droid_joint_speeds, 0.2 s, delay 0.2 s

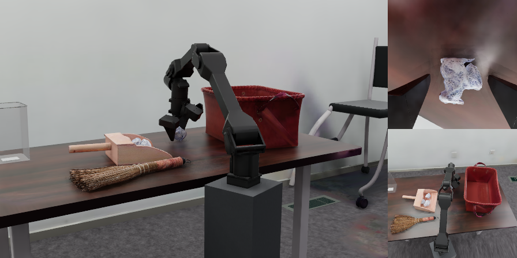R joints -30 140 120 -56 1 134, 458 -270 25, 20 -13 -97, -25 95 -18, 77. Camera -568 901 338, 62 -76 -19, -78 -63 0

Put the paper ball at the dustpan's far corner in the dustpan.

[-0.01, -0.03, -0.05, 0.04, -0.02, -0.03, 0.64]
